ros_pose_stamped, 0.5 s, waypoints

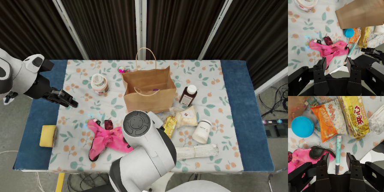R 303 19 125, 0 0 -100, -63 -78 0, 36. L 398 290 272, -8 -48 -87, -13 -86 49, 44. Camera 196 -17 884, 39 6 -92, 10 -99 -2
right_pose: {position: {x: 0.3029, y: 0.0193, z: 0.1248}, orientation: {x: 0.943, y: -0.334, z: -0.001, w: 0.001}}
right_gripper: {position: 0.0358}
left_pose: {position: {x: 0.3981, y: 0.2897, z: 0.2717}, orientation: {x: 0.964, y: -0.075, z: -0.020, w: 0.252}}
left_gripper: {position: 0.0441}

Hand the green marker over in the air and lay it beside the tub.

right_pose: {position: {x: 0.2996, y: 0.0172, z: 0.0251}, orientation: {x: 0.934, y: -0.357, z: 0.000, w: 0.001}}
left_pose: {position: {x: 0.3979, y: 0.2899, z: 0.2717}, orientation: {x: 0.965, y: -0.075, z: -0.021, w: 0.252}}
left_gripper: {position: 0.0438}
